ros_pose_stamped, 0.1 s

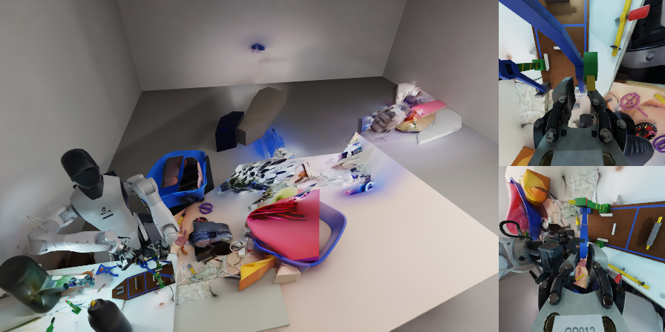R 477 109 253, 45 53 -72, -13 -75 -64, 11. L 460 211 167, -7 -42 -90, -99 16 0, 21. Camera 1532 217 1658, -66 42 -62, 53 85 0
right_pose: {position: {x: 0.4767, y: 0.1091, z: 0.2527}, orientation: {x: -0.915, y: 0.141, z: -0.197, w: 0.321}}
right_gripper: {position: 0.0108}
left_pose: {position: {x: 0.4597, y: 0.2107, z: 0.1667}, orientation: {x: 0.632, y: -0.743, z: 0.141, w: 0.169}}
left_gripper: {position: 0.0214}

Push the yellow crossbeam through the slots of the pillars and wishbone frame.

right_pose: {position: {x: 0.4768, y: 0.1090, z: 0.2528}, orientation: {x: -0.916, y: 0.141, z: -0.196, w: 0.321}}
right_gripper: {position: 0.0000}
left_pose: {position: {x: 0.4641, y: 0.2218, z: 0.1889}, orientation: {x: 0.633, y: -0.742, z: 0.142, w: 0.166}}
left_gripper: {position: 0.0221}
